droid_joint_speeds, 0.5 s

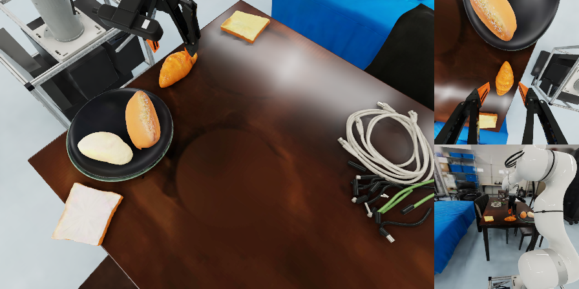R joints 5 -29 -85 -3 -55 79, 626 43 75, 2 -4 -100, -95 -31 0, 91. Camera 1087 -282 633, -31 33 -89, 74 68 0

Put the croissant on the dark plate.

[0.00, -0.02, 0.03, 0.07, 0.04, 0.06, 0.35]
